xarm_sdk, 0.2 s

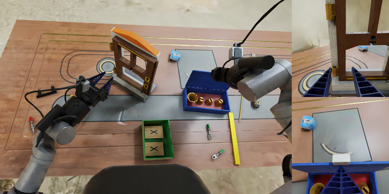R 516 -392 163, 64 -7 -76, -11 -99 -1, 0. L 523 86 136, 82 -58 3, -58 -82 0, 41. Camera 141 -7 723, 43 -10 -90, -5 -99 9
right.set_servo_cartesian([516.2, -392.0, 162.9, -179.6, -40.3, -6.9])
right.set_gripper_position(0)
left.set_servo_cartesian([522.8, 85.6, 136.4, -3.7, -88.2, 148.5])
left.set_gripper_position(334)

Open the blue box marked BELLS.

right.set_servo_cartesian([506.5, -391.6, 154.5, -179.8, -39.4, -6.7])
right.set_gripper_position(189)
left.set_gripper_position(341)
